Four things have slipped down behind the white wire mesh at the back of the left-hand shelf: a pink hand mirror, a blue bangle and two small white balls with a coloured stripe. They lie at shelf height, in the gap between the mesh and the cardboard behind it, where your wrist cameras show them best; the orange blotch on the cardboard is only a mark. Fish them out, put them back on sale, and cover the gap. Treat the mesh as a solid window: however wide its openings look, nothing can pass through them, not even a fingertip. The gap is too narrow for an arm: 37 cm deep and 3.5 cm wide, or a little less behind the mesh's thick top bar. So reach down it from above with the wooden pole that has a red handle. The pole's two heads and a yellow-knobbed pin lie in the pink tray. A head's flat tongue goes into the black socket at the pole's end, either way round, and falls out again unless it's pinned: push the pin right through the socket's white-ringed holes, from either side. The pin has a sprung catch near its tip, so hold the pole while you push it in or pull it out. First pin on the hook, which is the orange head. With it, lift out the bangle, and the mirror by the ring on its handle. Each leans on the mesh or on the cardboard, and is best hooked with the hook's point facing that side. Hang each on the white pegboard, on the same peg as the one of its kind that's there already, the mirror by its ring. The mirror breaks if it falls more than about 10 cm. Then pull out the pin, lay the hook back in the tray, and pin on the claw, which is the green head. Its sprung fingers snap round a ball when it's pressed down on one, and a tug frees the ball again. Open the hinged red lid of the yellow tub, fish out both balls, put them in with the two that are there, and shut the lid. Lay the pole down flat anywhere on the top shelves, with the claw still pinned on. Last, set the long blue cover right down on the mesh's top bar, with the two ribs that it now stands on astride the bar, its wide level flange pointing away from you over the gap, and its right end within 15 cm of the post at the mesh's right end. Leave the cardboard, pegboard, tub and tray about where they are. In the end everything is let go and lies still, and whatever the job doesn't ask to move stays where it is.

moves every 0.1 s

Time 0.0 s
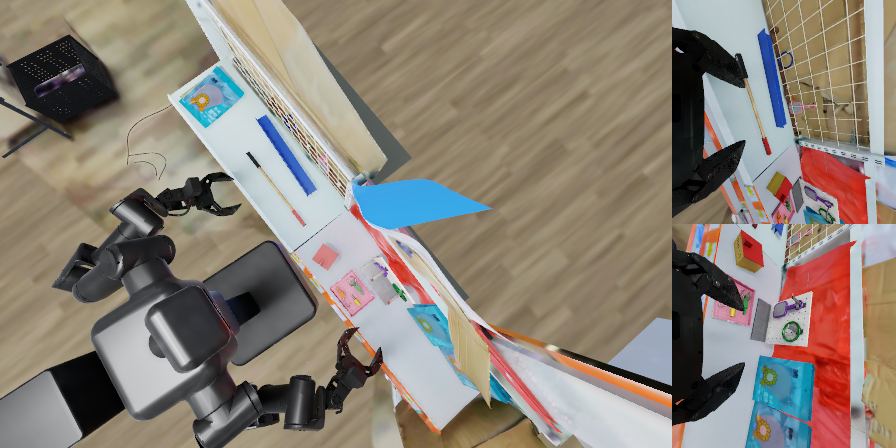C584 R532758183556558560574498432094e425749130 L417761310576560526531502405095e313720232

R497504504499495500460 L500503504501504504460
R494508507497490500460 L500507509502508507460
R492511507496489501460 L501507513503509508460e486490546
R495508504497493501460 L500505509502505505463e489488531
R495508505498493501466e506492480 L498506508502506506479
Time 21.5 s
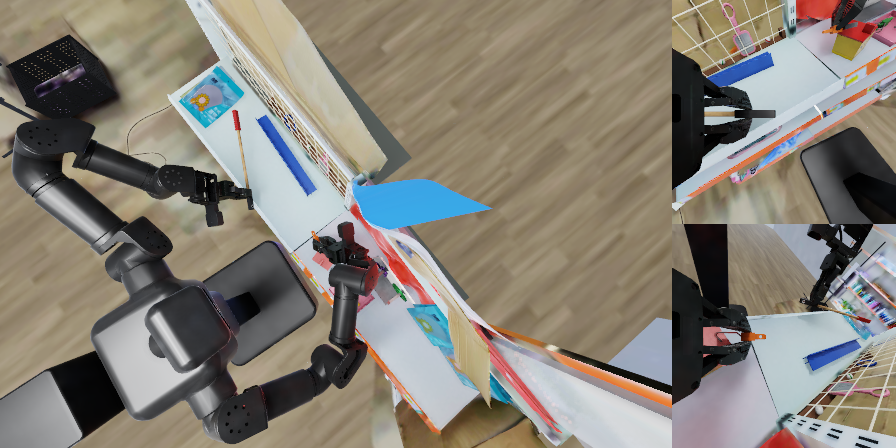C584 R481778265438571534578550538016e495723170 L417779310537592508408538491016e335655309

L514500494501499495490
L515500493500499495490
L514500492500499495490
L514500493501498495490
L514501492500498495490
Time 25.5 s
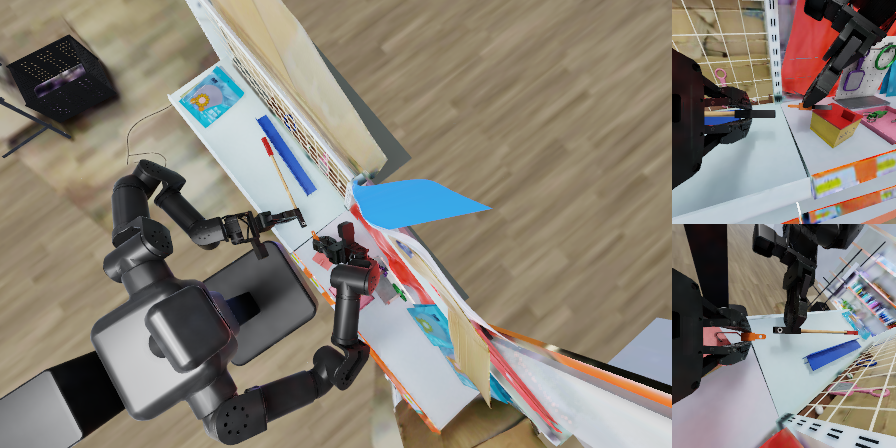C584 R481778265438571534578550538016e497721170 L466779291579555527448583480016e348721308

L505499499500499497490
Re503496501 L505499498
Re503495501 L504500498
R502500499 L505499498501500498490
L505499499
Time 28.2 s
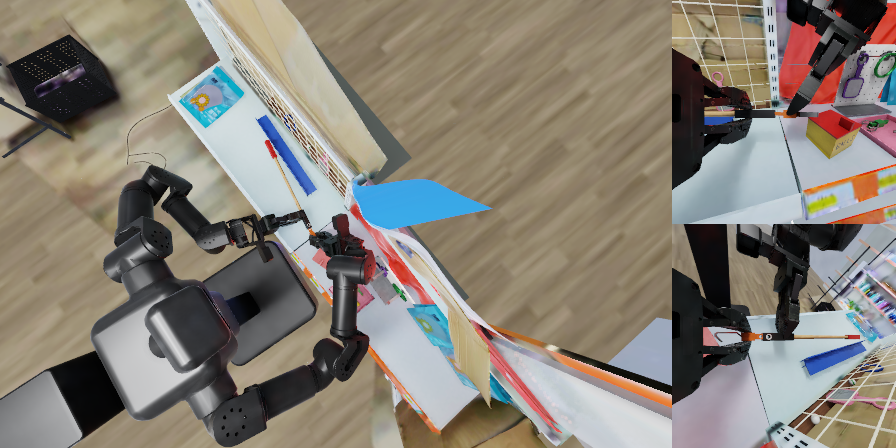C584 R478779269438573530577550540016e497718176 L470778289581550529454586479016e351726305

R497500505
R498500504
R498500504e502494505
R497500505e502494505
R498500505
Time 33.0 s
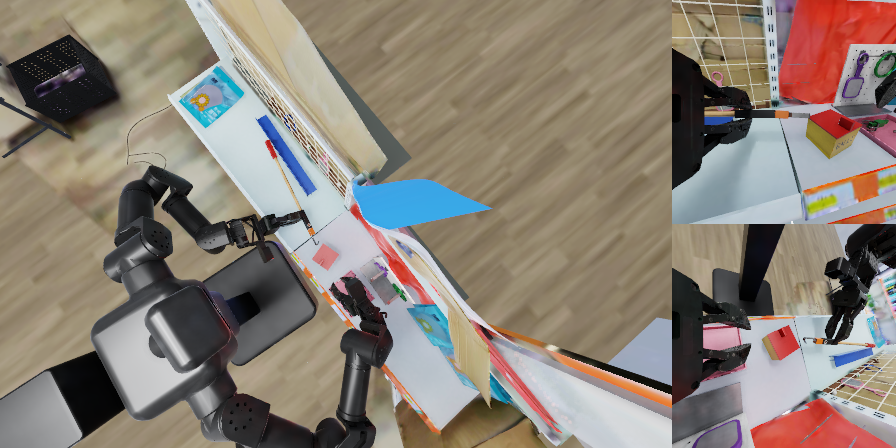C584 R501777225456580540583520551029e498709124 L471778289581550529454586479016e351727305

R524514469503500494500
R514510479501501497500
R516510480501501497500
R520511478503499496500
R525514473502500495500
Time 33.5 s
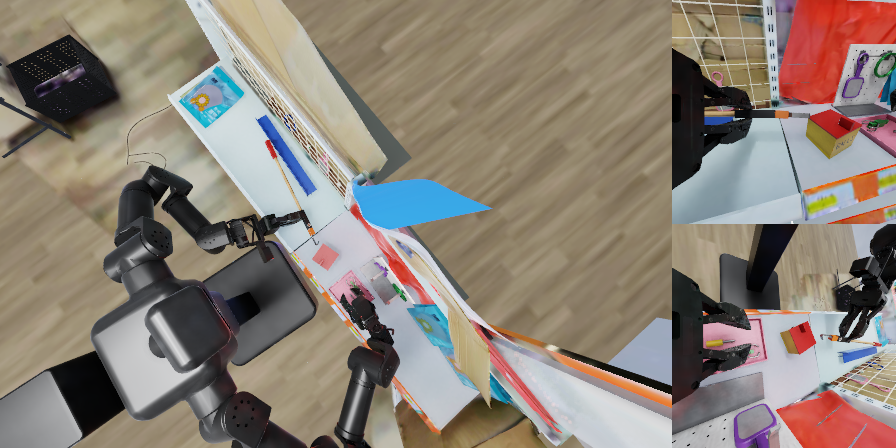C584 R512783213463582544584509554029e494705114 L471778289581550529454586479016e351727305

R516510481501501497500
R513508484501501497500e494501492
R513507486502500497500e494502493
R510508485
R508507487500500499500
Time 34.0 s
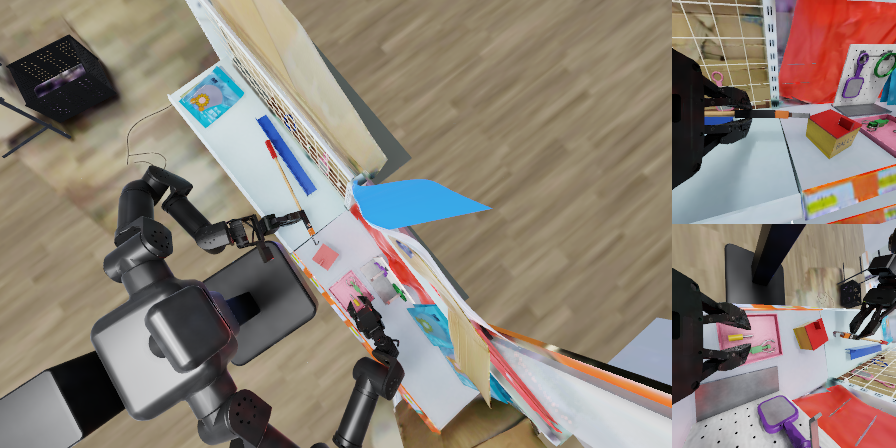C584 R518787206467582547584504554029e491705110 L471778289581551529454586479016e351727305

R508504491501500498500
R507503492
R506503493500500499500
R505503494
R504503495500500499500
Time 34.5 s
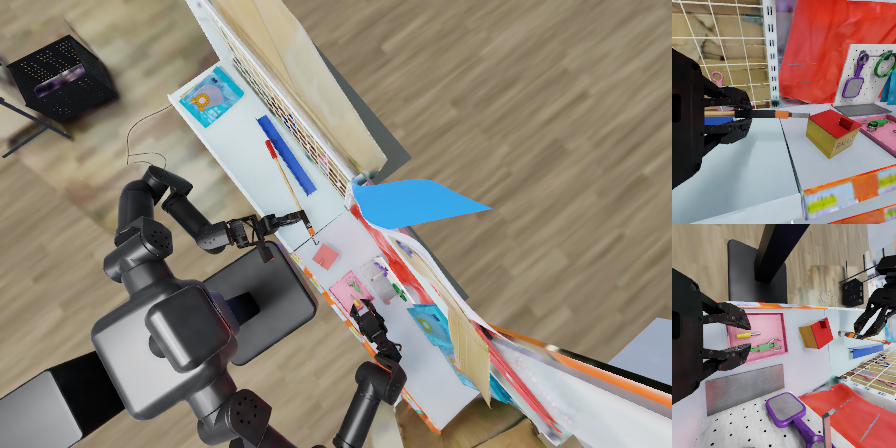C584 R521788203468582547584502554029e491704109 L471778289581551529454586479016e351727305

R503503495
R504502495501500499500
R503502496
R502501496
hold
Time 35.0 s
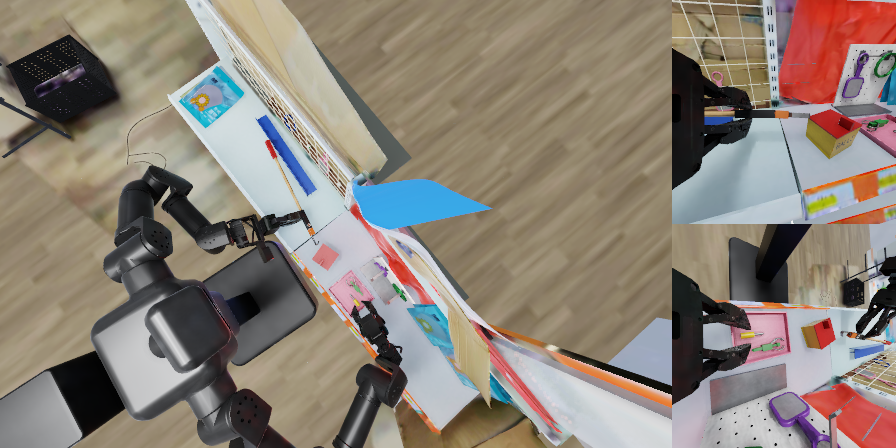C584 R522789201469582548584500554029e490704109 L471778289581551529454586479016e351727305

hold
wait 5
R498506501500499500500
R496511502500497500500
R495510501
R496508500
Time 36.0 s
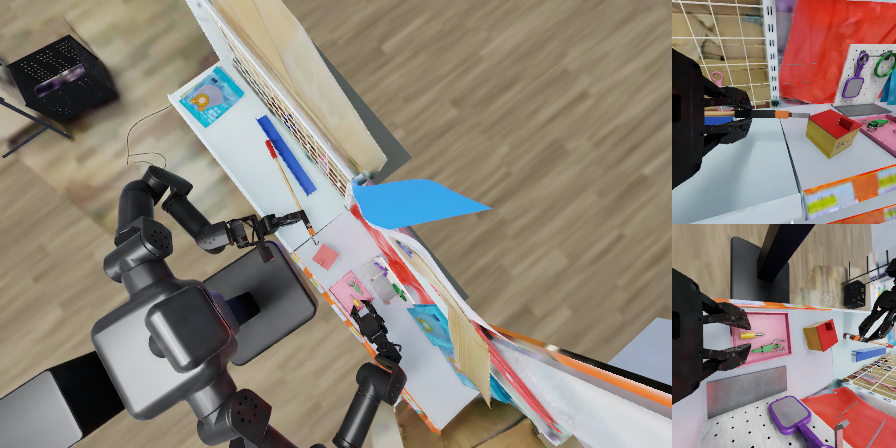C584 R522791202468582548583500556029e490705110 L471778289581551529454586479016e351727305

R499509500
R498510500
R498510500
R499510500
R499510500
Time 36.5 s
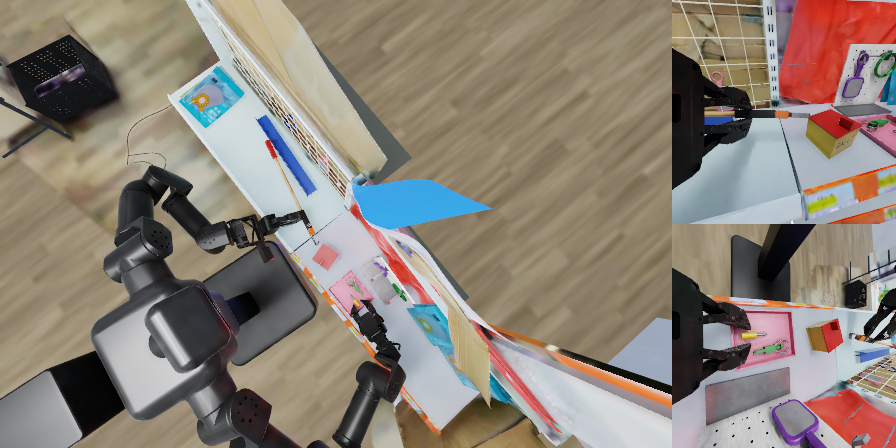C584 R522795201468582547583500556029e490707111 L471778289581551529454586479016e351727305

R498508500
R498505500
R499503500500500500471
R499502500500500500471
R499502500499500500480
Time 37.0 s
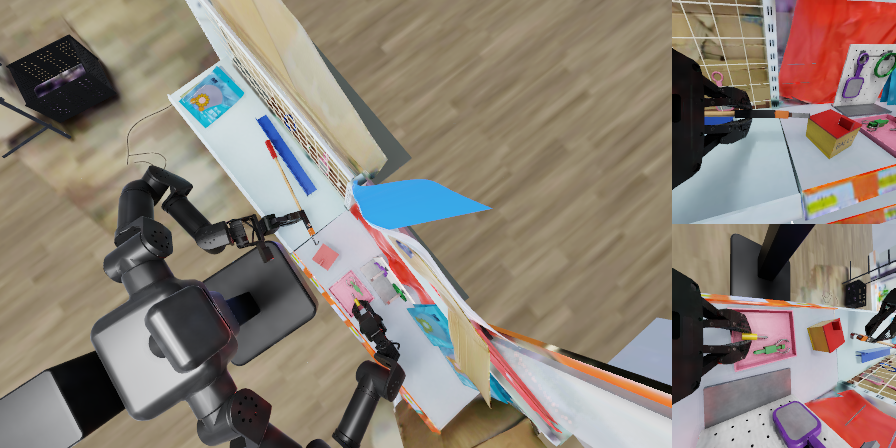C584 R522796202468582548583500556014e490708111 L471778289581551529454586479016e351727305

R499502500499500500487
R499502500499500500487
R499502499500500500487
R499502499
R499502499
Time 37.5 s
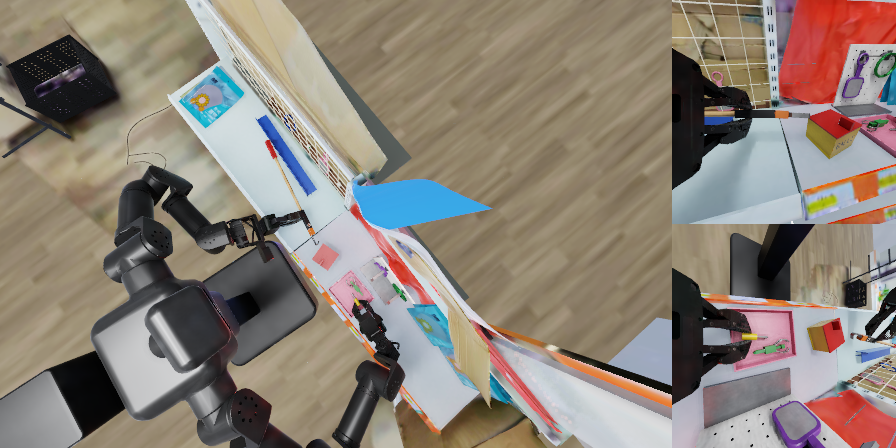C584 R522796202468582548583499556014e490708111 L471778289581551529454586479016e351727305

R499502499 L500500500497500506490
R499502499 L500500500494500513490
R499496499 L504494500495500510490
R499490499 L505492500497500505490
R500485499 L503496499497501505490
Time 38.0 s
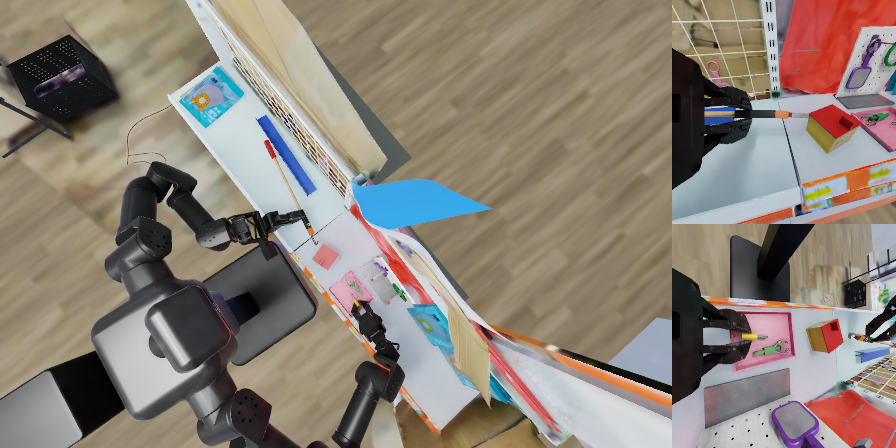C584 R521795201468582547583500556014e490707110 L470779289572565525441576473016e356725307

R501484500 L503497499497501506490
R501484500 L503496501497500505490
R499487506502495497490 L504495500496500506490
R498490511504491495490 L503497500495500509490
R495492514504490495490 L505494501496500508490e514501503
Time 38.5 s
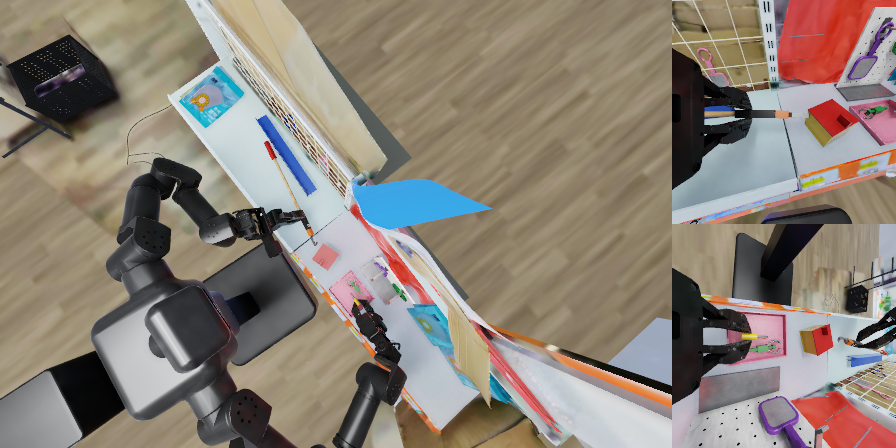C584 R521789203468582548579496561014e490705109 L469780288561577519430564468016e361724310

R497496509502494497490 L505494502498500504490e508503500
R496495509503493497490 L504496501497500505490
R495494511504490496490 L501499500496500509490
R495494513505490496490 L505495501496500509490
R497496509503494497490 L505496501498500505490
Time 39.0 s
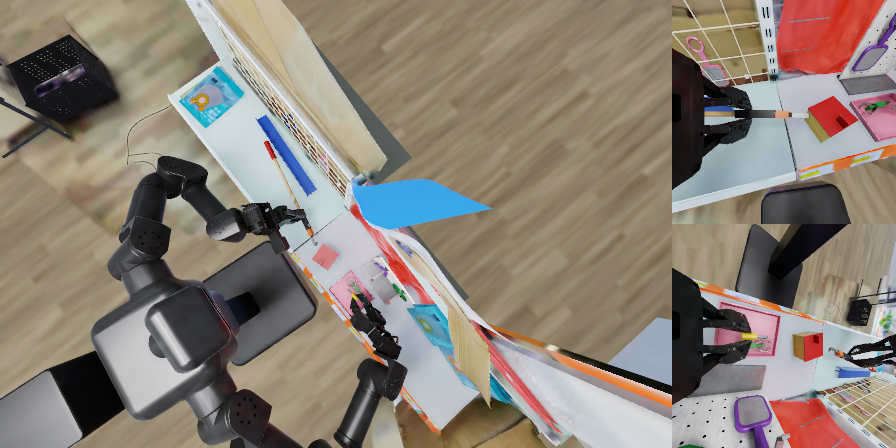C584 R519786209467581548568485572014e491707112 L470779288549586514421550463016e368724311

R497496509502494497490 L504496502
R495494512504491496490
R495493514505489495490
R497497508503493497490
R497496509503494497490e500508506
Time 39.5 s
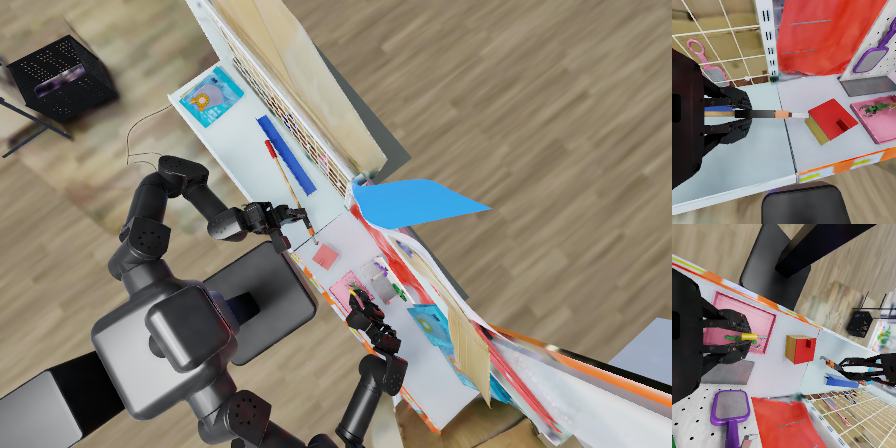C584 R517784213466581548557477579014e492709114 L470779289548586514421550463016e369724311

R496495511503491496490
R495493514505490495490 Le497503497
R498496510503494497490 Le496503497
R498495510503494497490
R496494512504491495490
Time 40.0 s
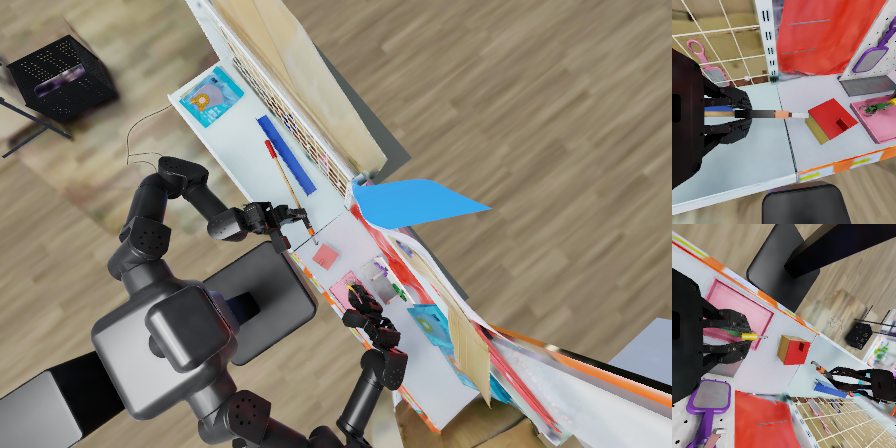C584 R516782218465580548545469584014e493711117 L470778289548587514421550464016e369724311

R495493513505490495490
R497496509503493497490
R498496509503493497490
R496495511504491496490
R496493514504490495490
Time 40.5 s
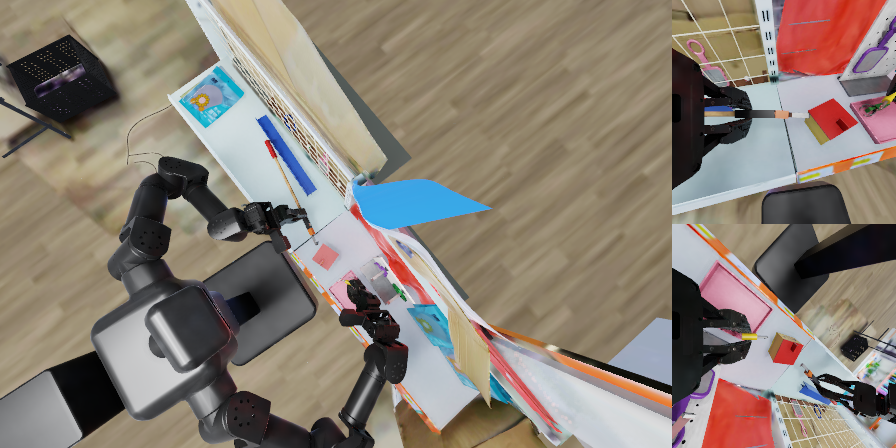C584 R513779224463579548527459587014e495713122 L470778289548586514421550464016e369725311

R497495509502494497490
R497495510503494497490
R496495511504491495490
R496494514505489495490
R498495510503493497490
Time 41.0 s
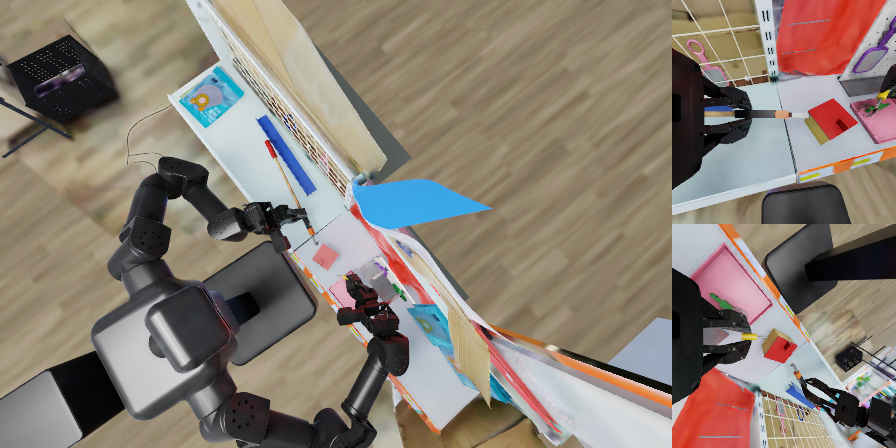C584 R512776229461579548511452587014e496715128 L470778289548586514421550464016e369725311

R498496510503494496490
R496495511504491495490
R495493514504490495490
R498495510502494497490
R497495510503493497490
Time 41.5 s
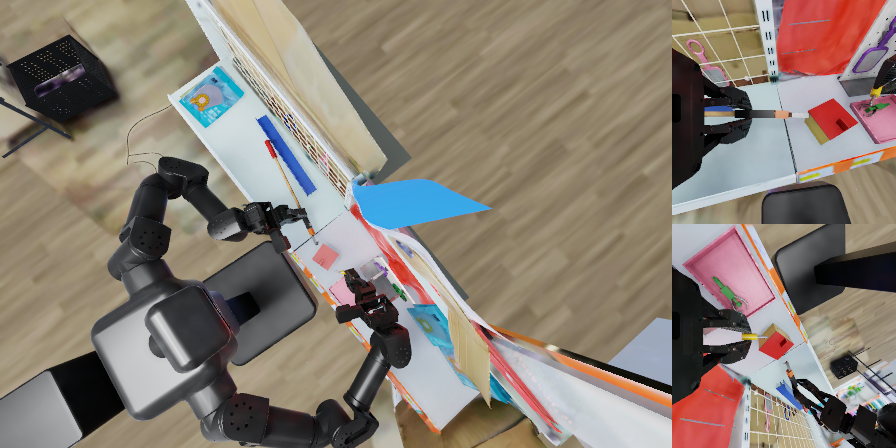C584 R510774234461579547496447585014e498716133 L470778289548586514421550464016e369725311

R496495511504491495490
R496493514505490495490
R497494510503494497490
R498495510503494497490
R496495512503492496490
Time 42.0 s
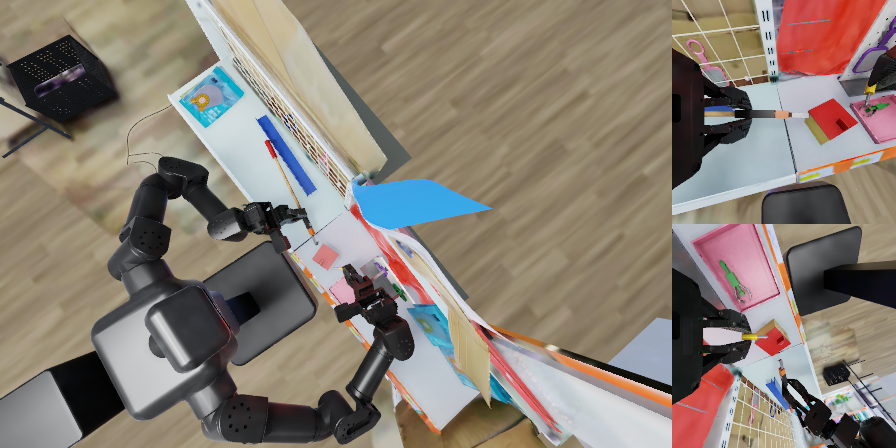C584 R508772238460579546481443580014e500716140 L470778289548586514421550464016e369725311

R495494515504491495490
R496495512503493496490
R497496512503495497490e500504515
R496497514503495497490e500504517 Le497503497
R494497516503494498490 Le497503497
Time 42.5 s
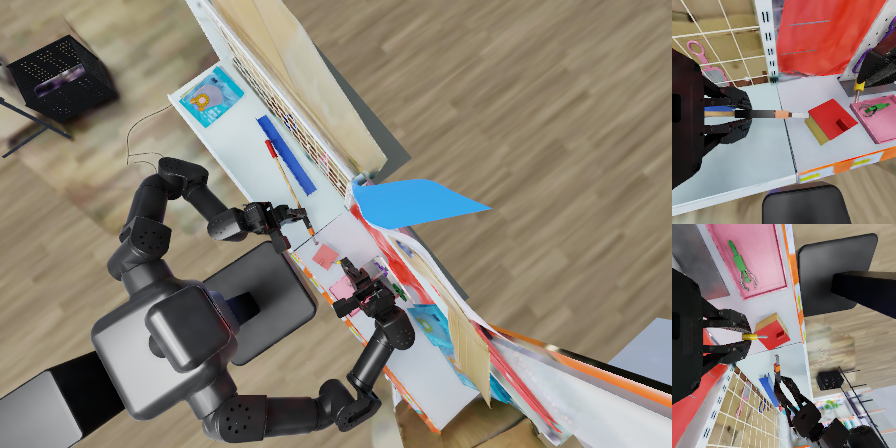C584 R506770244459579546468441574014e500717147 L470778289548586514421550464016e368725310

R495496516502494498490
R495496516502495497490
R497497510502497498490
R496498510502497499490
R497499512501497498490
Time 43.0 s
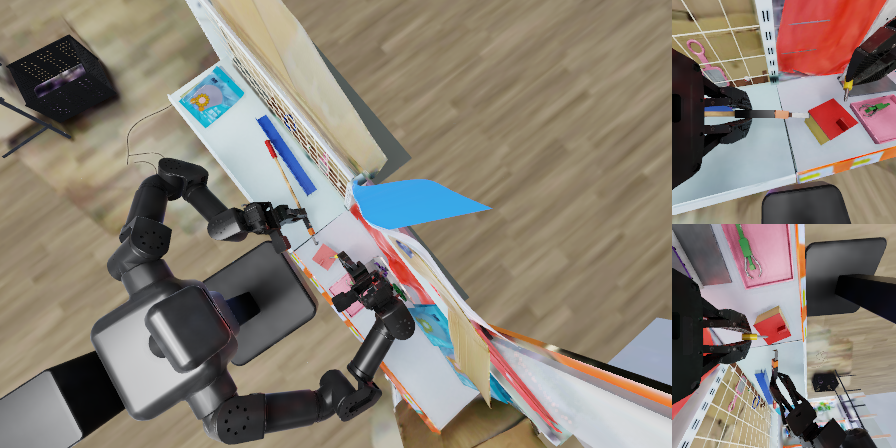C584 R504769250458579545462440570014e501717154 L470778289548586514421550464016e368725310

R494497516502496498490
R494498515502496498490
R495498515502496498490
R494498515502496498490
R495498515501497498490
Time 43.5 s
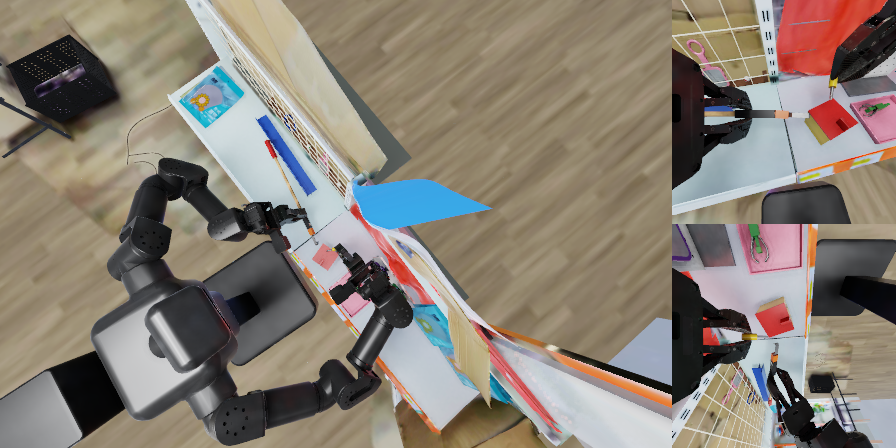C584 R502769257458579545455439565014e501716161 L470778289548586514421550464016e368725310

R494498515501497498490
R494499515502496498490
R494499515502496499490
R495498515501497499490
R495497516501497498490
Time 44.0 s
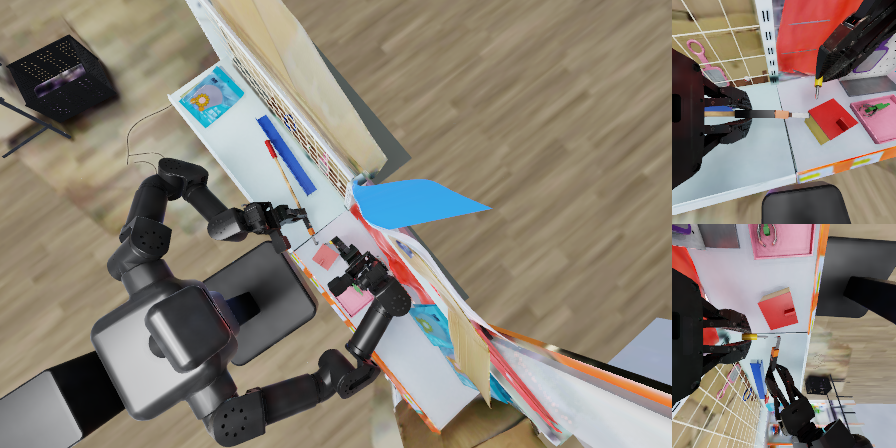C584 R499769264458579544451439562014e500715169 L470778289548586514421550464016e368725310

R494498516501497498490
R494498515502497499490
R495499513502497499490
R496498513501497498490
R495497515501497498490e503488512
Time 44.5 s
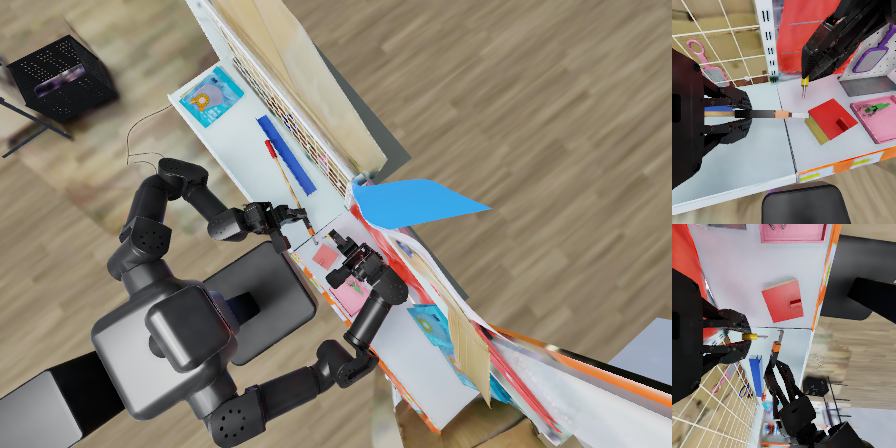C584 R497769271457579544446438558014e499713176 L470778289548586514421550464016e368725310

R494497516502497498490e503486512
R497500513501497497490
R496499514501497498490
R495498513501497499490
R495498512501497499490
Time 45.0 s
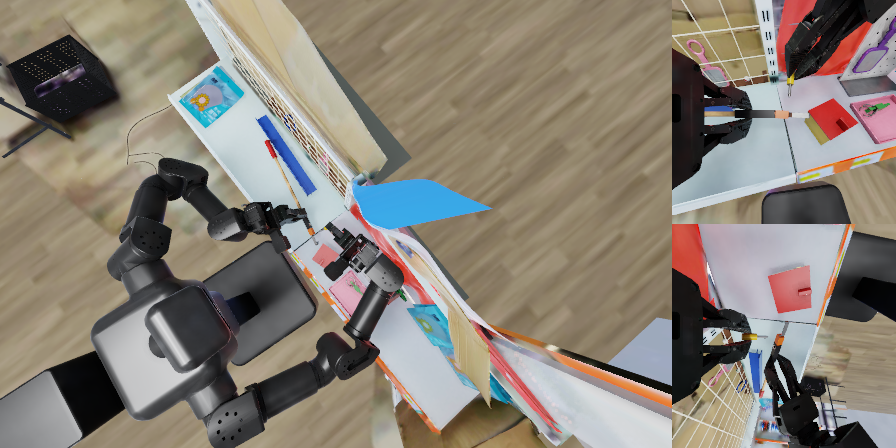C584 R495768277457579544443438554014e499709182 L470778289548586514421550464016e368725310

R496499511e502486509
R496498510501498498490e503485507
R502500503500498497490
R500501502
R496502503
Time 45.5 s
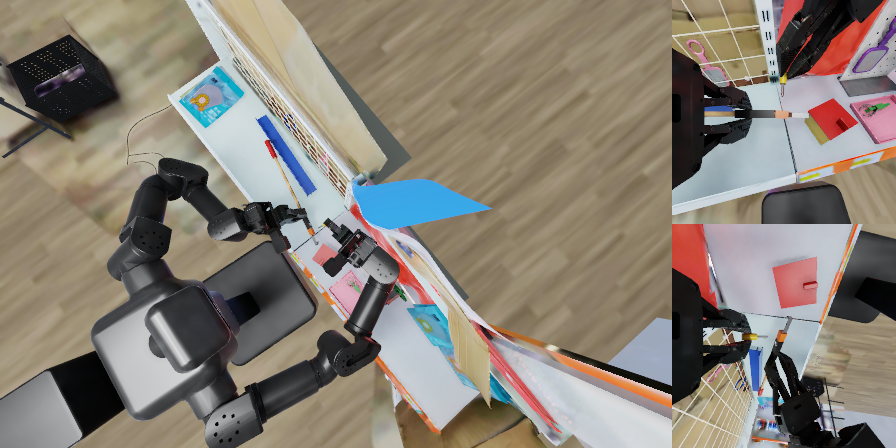C584 R493768281457579544440438552014e500705185 L470778289548586514421550464016e368725310

R494502504500499499490
R493502504e502494501
R494502503500498499490e503492501
R498502500500498498490
R499501502
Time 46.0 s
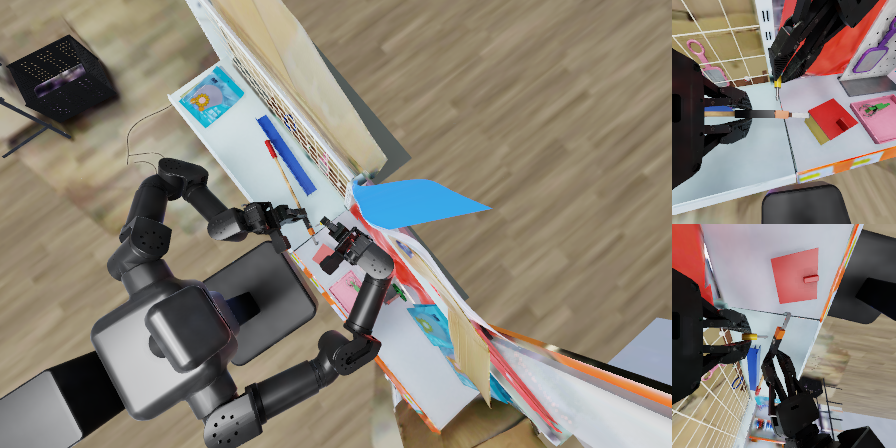C584 R490769282457579544439439550014e500704185 L470778289548586514421550464016e368725310

R497502503
R496503502500499499490
R495503502
R495502503e502494501
R495502503500498499490e502493501
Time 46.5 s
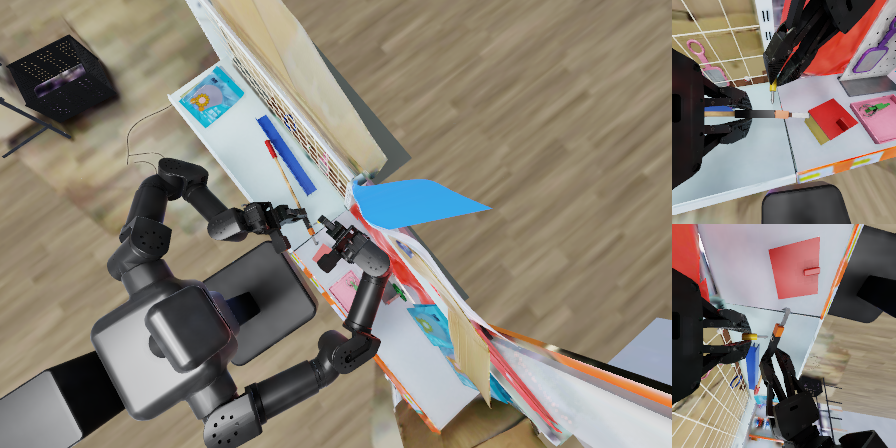C584 R488770284456578544439438550014e500703186 L470778289548586514421550464016e368725310

R498502501500498498490
R497500503
R497501502
R498501501
hold
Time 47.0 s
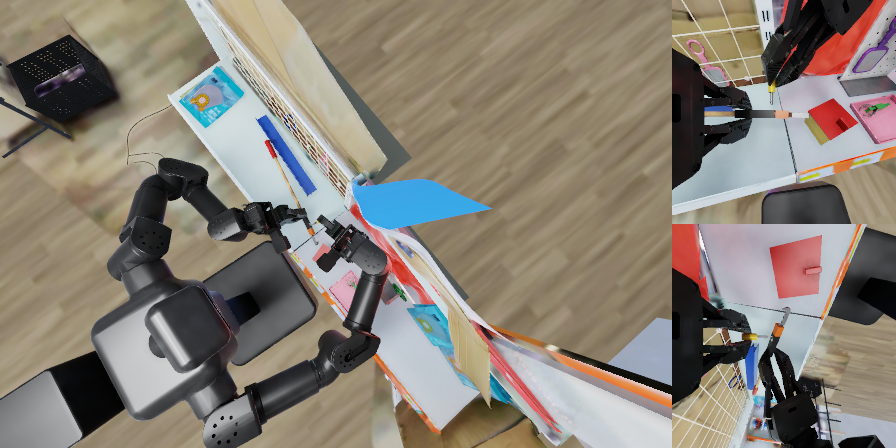C584 R487770284457579544438439549014e500703186 L470778289548586514421550464016e368725310

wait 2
R497501501
R496502501499499500490
R494501502
R496500502
R497501500
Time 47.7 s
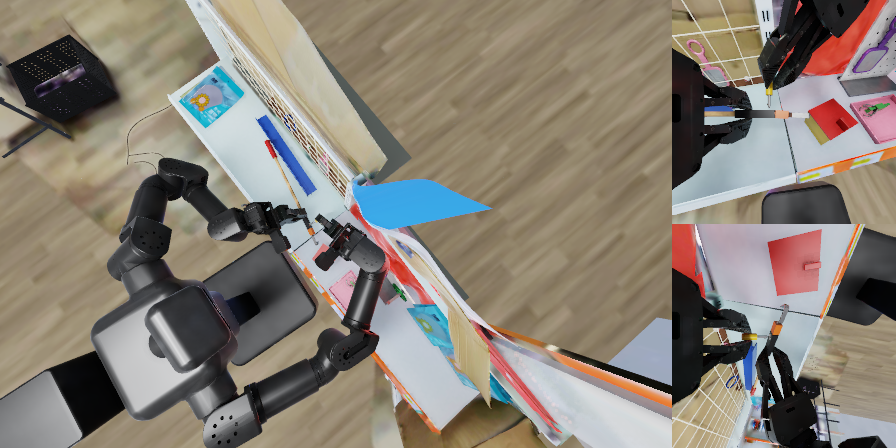C584 R485771285456579543437439548013e500703187 L470778289548586514421550464016e368725310

R496502499e502497500
R496503498499500501490e502497499
R499502497
R498501498
R497502498
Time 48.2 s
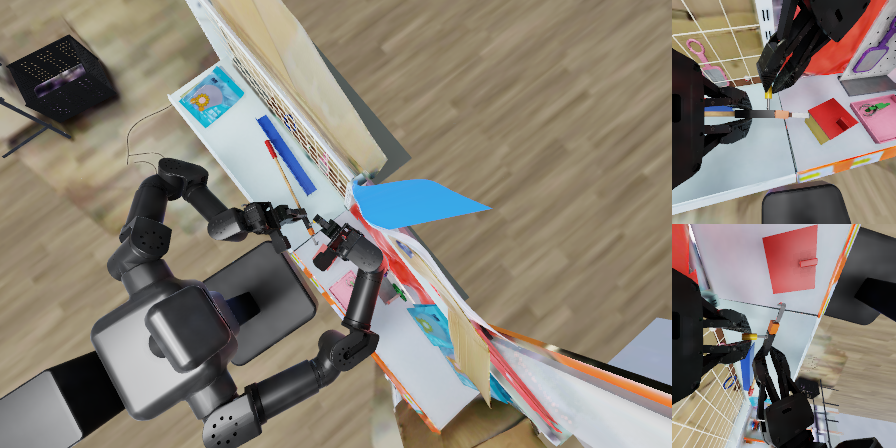C584 R484772284456579542437439549013e500703187 L470779289548587514421550464016e368726310

R496503497
R497502498
R497502498
R495502498
R494503497
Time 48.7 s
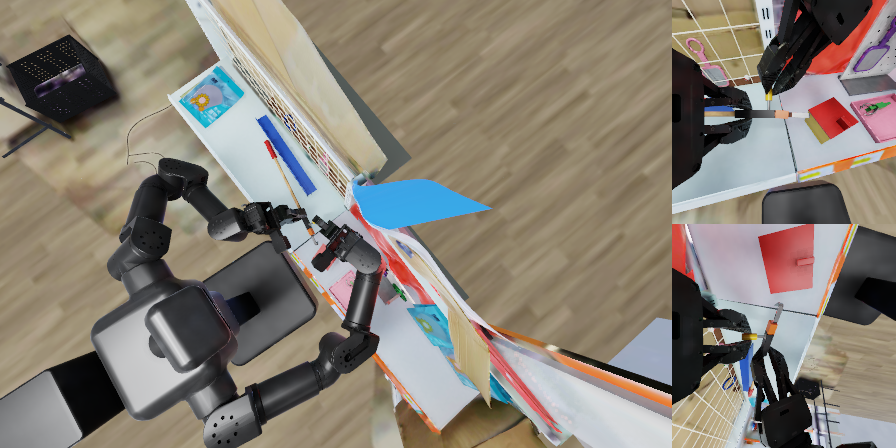C584 R483773284456579542437440549013e500704185 L470779289548587514421549463016e368726310

R494503497 L501498500
R496502498 L501499500
R496502498
R495503498e503498495
R496502498e503497496
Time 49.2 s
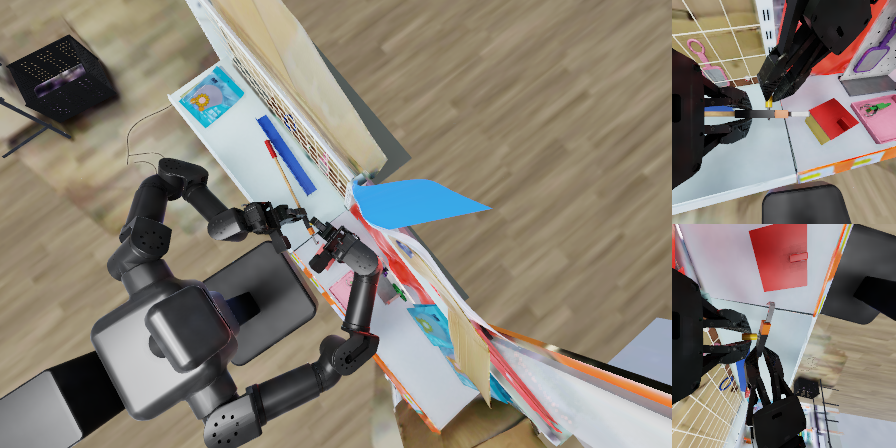C584 R480774283456579542438439549014e501705183 L470779289548587514421550463016e368726310

R497502497
R497502498
R496503498
R496503498
R497502498
